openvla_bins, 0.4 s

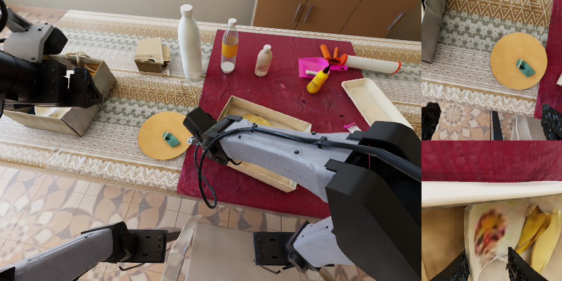R 52 15 575, 21 1 98, 33 -94 -6, 37. L -274 -86 338, 2 2 100, 100 1 -2, 94. Camera 556, 0 -46 -89

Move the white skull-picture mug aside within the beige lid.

128 128 125 129 129 128 103 128 128 128 128 128 128 255
